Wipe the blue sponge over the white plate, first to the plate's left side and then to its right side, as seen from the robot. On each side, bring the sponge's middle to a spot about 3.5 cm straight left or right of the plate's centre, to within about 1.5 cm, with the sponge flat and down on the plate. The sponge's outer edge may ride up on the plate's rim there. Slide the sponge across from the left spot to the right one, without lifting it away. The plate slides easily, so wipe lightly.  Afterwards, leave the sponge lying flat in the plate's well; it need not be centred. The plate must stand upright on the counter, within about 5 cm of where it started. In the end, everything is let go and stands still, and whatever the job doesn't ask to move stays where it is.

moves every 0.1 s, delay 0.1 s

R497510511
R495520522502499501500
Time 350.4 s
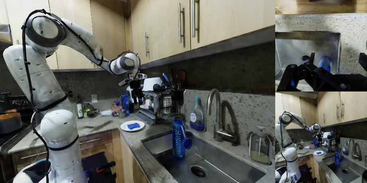C507 R500548441508599485462517591086e412455369

R493526530
R492531535503500502500
R491533537503500502500
R492531536503500502500
R492531537503501502500
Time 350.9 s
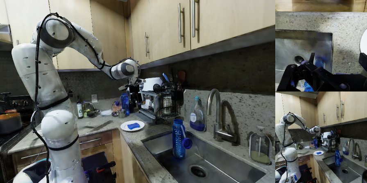C507 R497557451507599487460515590086e417455373

R492531539503501502500
R493528538503501502500
R494528539503500502500
R495528540503500502500
R497527539
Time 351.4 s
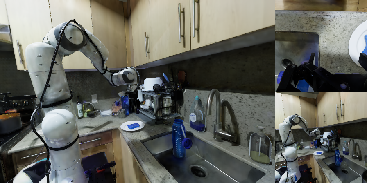C507 R493569463505599491459510590086e426456379

R497528540502500501500
R498529541
R498528539502500501500
R498529540
R498530541502500501500
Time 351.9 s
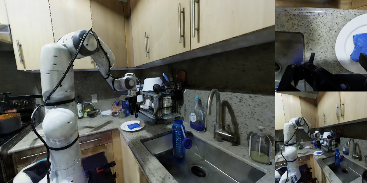C507 R490580475503600494457507590086e436459387

R498529540502500500500
R497530541502500501500
R497530541502500501500
R498528539502500501500
R500520530
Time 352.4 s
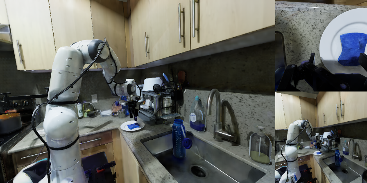C507 R487591486501600496456504590086e444464395

R501517527502500500500
R502514524
R502512522
R502511520
R503510517
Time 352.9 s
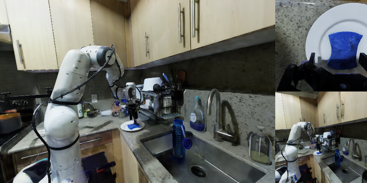C507 R485598495499600499455501589086e450470401

R504508515
R505507514501500499500
R505507513
R505507513
R505506511
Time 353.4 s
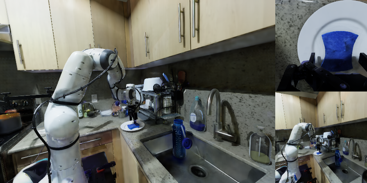C507 R484601499498600499455500589086e452472404

R505504509
R506502507
R506500506
R507500505
R505500504
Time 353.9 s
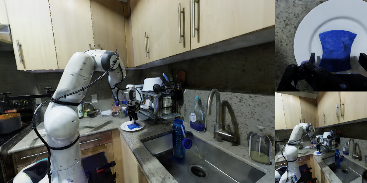C507 R484603501499600500455500589086e453474406

R503501503
hold
hold
hold
hold
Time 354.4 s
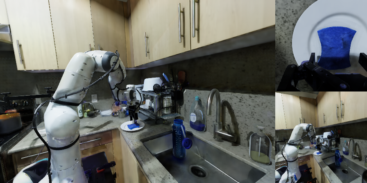C507 R485603502500600500455500589086e454475407

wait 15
R499508499
R499516500
R498524501
R498530502
R499525504
R500517505
R501508505502500499480
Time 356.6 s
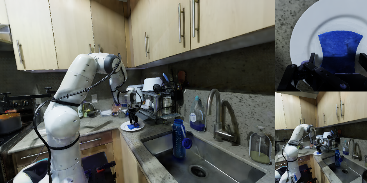C507 R484610501499600498455502589086e455477409

R502503506502500499480
R501501506502500499483
R501502504502500500493
R501502503
R501502501
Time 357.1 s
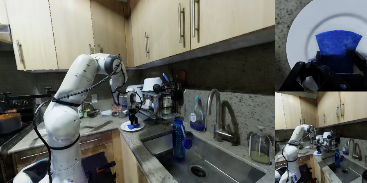C507 R485611502500600500455500589066e456478409

R500502500
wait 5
R497499503
R494499506
R491498509
R489498512
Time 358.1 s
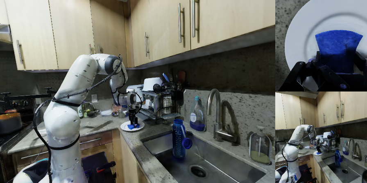C507 R484611503500600500454500589066e456478410

R488496513500501500485
R488494512499501500485
R490492512499501500488
R491491511498501500493
R492491511498501501493
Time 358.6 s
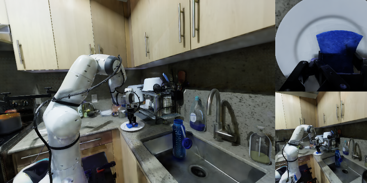C507 R481610507501600502454499589058e454478411

R492492511498501501493
R491495510498501501490
R491497509497501501490
R492500507497502501490
R493502505497502501490
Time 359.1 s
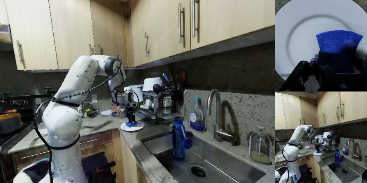C507 R479608511501600502454498589058e454479413

R496504502497501501490
R497504500497501501490
R498504499497501501514
R498503498497501501508
R499504496497501501508
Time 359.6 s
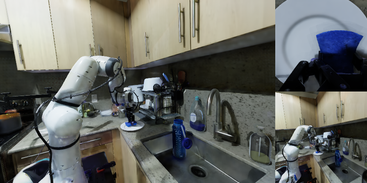C507 R478609513500600502454498589062e454480414

R500503494
R503502490
R506503485
R507503481
R508503478
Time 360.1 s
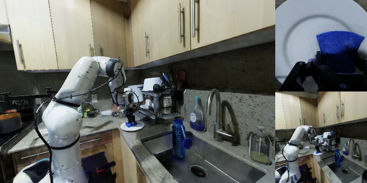C507 R479610512500600501455499589066e454481414

R507501477
R507499476
R507496476
R507493476
R506491476500498499485
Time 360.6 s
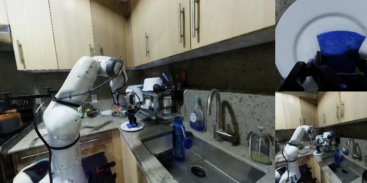C507 R482612506499600500457500590066e456480412

R505489477500498499485
R504487477500498499487
R503486477500498500493
R503486479500498500493
R501486482500498500493
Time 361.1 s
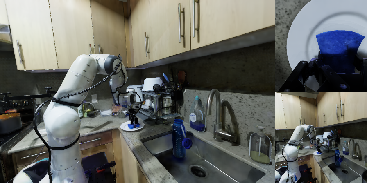C507 R485611502500600500456500590059e456478410

R499489484
R498491485
R497495486
R497497487
R497498489500499502514
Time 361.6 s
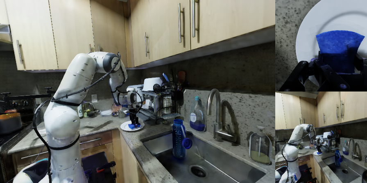C507 R487609499501600499456501590059e455476407

R496499491500499501507
R496498492501499501507
R496497493
R497497493
R497496492
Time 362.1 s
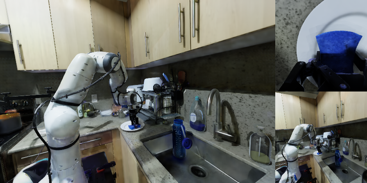C507 R487610498501600500456501590065e455476407

R497496492
R497496492
R497496493
R497496495
R497496497
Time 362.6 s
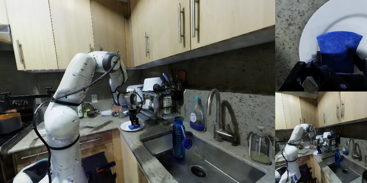C507 R487610496501600500455500589065e455475406

R498497500
R498499501
R499500502
hold
hold
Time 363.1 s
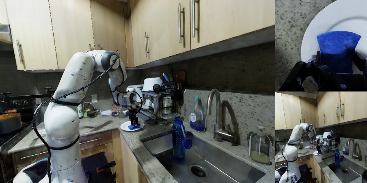C507 R486609496501600500455500589065e454474406

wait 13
R499502506
R497504510
R494506515
R492506519
R491505521
R491504521
